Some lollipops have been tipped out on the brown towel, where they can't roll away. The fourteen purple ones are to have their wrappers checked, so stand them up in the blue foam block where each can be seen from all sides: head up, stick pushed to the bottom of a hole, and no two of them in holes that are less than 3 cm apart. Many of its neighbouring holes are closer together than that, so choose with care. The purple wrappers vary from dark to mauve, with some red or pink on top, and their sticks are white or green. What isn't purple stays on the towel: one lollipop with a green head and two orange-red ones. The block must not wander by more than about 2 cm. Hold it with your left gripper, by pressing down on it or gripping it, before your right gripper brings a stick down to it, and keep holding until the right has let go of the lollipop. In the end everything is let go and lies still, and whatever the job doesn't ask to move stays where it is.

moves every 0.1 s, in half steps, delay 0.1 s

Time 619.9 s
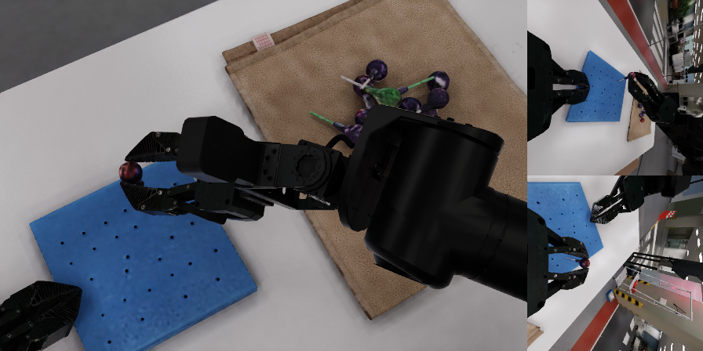C566 R458667326417550526516478596025e587623271 L445682296552562559573503432000e431617178

R499500502 L491532483491496501500
R498502499 L491532483491496501500
R498502499 L491532483493496502500
R498504501 L491532483493498504500
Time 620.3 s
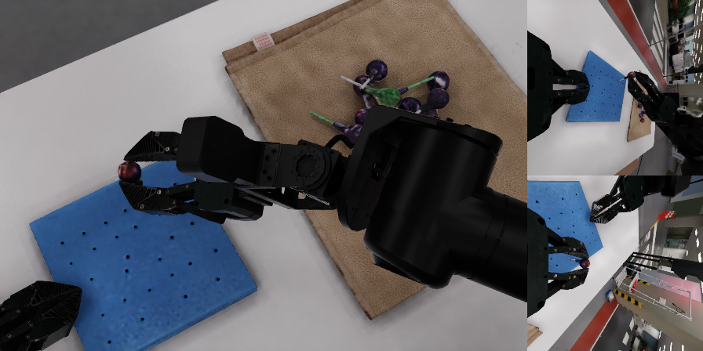C566 R457667326417550526516478596025e586623271 L445682296552562559574502432000e431617177

R496504501 L491532483491498503500
R496502501 L491532483491496501500
R496496501 L491534483493496502500
R496494501 L491534483493496502500
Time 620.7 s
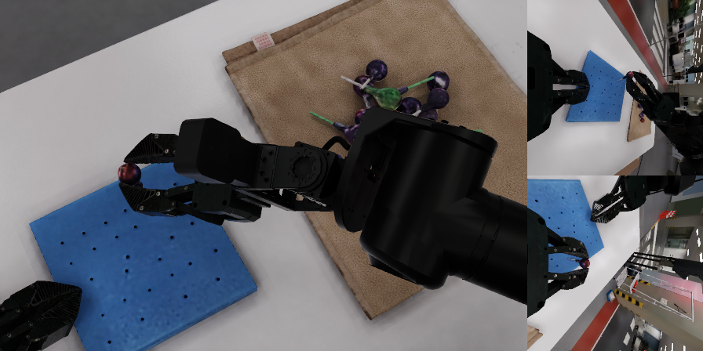C566 R457668326418550526516478596025e586623271 L445682296552562559573502432000e431617178

R496494499 L491534483491496501500
R498494499 L491534483491496503500
R498492499 L491534483491496503500
R498492499 L491532483493496504500
R496494499 L491532483493498502500
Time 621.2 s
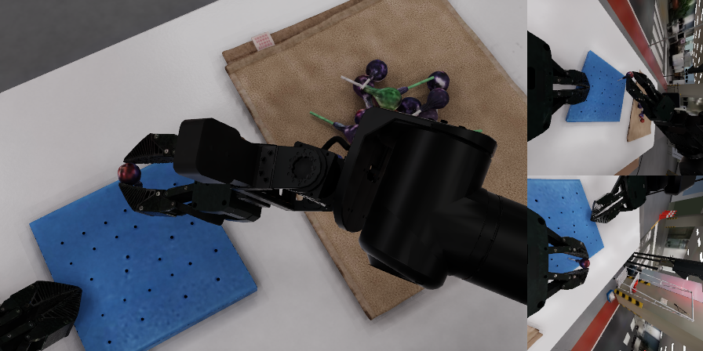C566 R457668326418550526516478596025e586623271 L445682296552562559574502432000e431617177

R496492499 L491532483493498502500
R498492499 L490532484491496503500
R498494499 L491532483491496503500
R498494499 L490530484493496504500
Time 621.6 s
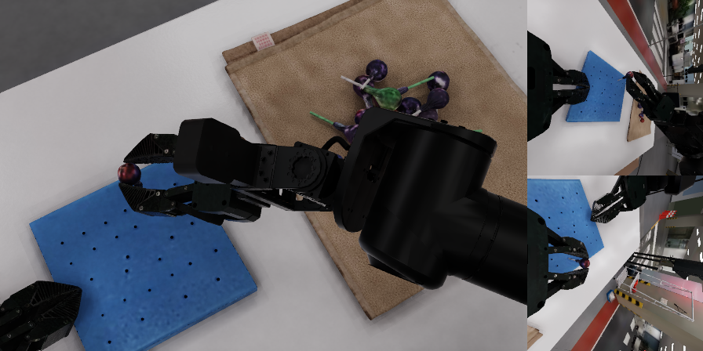C566 R457668326418550526516478596025e586623271 L445682296552562559574502432000e431617178

R498492499 L490530484493498504500
R496492499 L491530483493498502500
R498492499 L491530483493496502500
R498494499 L491532483493496502500
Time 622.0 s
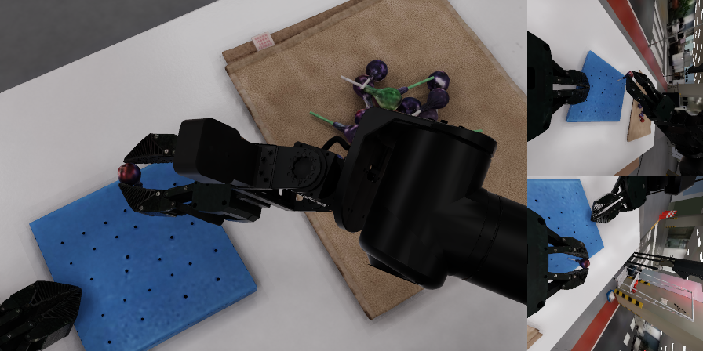C566 R457668326418550526516478596025e586623271 L444682296552562559573502432000e431617178

R498494499 L491532483491496503500
R498492499 L491532483491498503500
R496492499 L491532483493498504500
R498492501 L491532483493498502500
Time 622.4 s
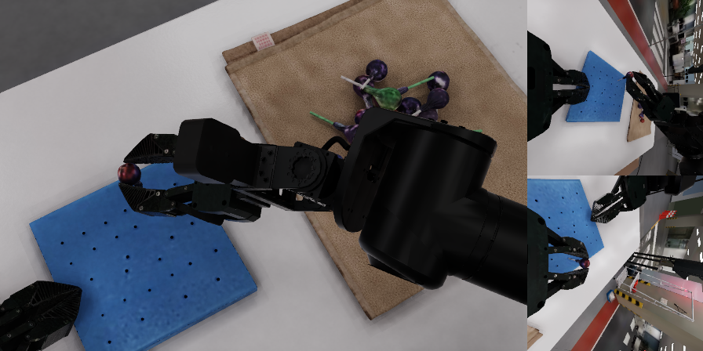C566 R457668326418550526516478596025e586623271 L444682296552562559573502432000e431617178

R498494499 L491532483493496502500
R498494499 L491534483491496501500
R498492499 L491534483491496503500
R498492499 L491534483491496503500
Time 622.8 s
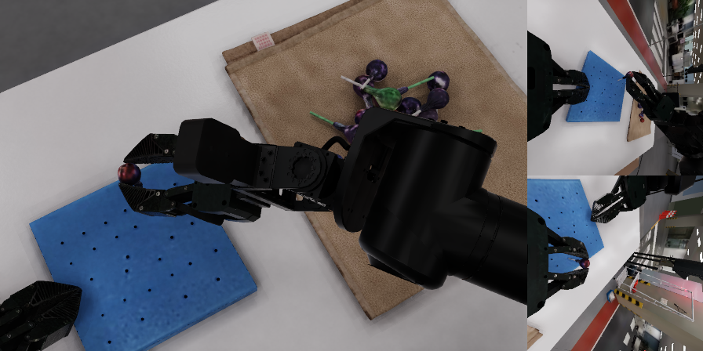C566 R457668326418550526516478596025e586623271 L444682296552562559573502432000e431617177

R498494501 L491532483493496504500
R498494499 L491530483493496504500
R498492499 L491530483493498502500
R498492499 L491530483493498502500
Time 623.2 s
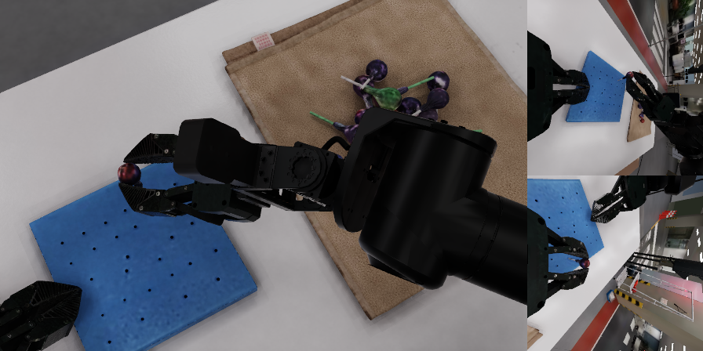C566 R457668326418550526516478596025e586623271 L444682296552562559574503432000e431617177

R502494499 L491532483491498501500
R509496499 L491532483491496503500
R509496499 L491532483491496503500
R511500499 L491532483493496504500
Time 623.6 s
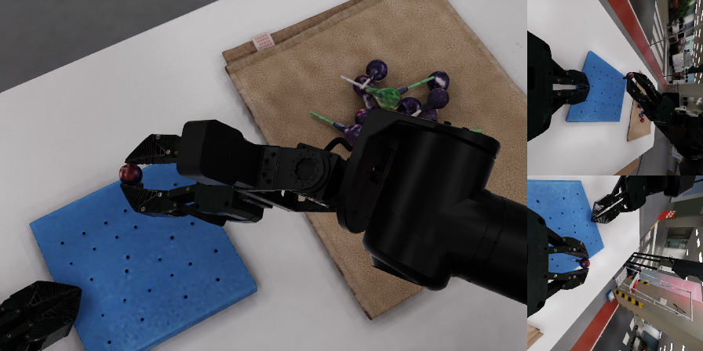C566 R458668326417550526516477596025e587624270 L444682296552562558574502432000e431617178

R513502498 L491532483493498502500
R513502498 L491532483493498502500
R515506498 L491532483493496504500
R516510496 L491532483491496503500
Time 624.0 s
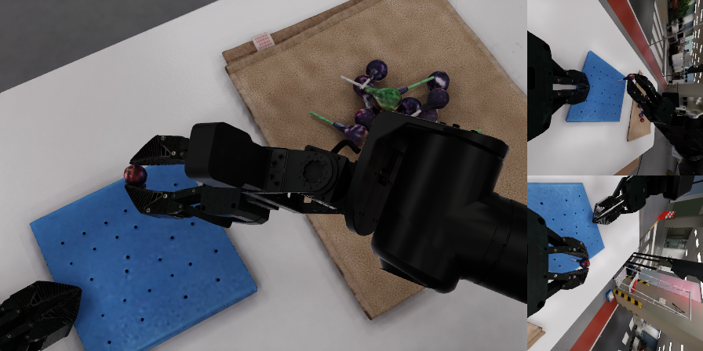C566 R459668325417549526516477596025e588624270 L444682296552562559573502432000e431617178

R513516498 L491532483491496503500
R511520499 L490532484493498502500
R508518500 L490530484493498502500
R506516500 L491532483493496504500
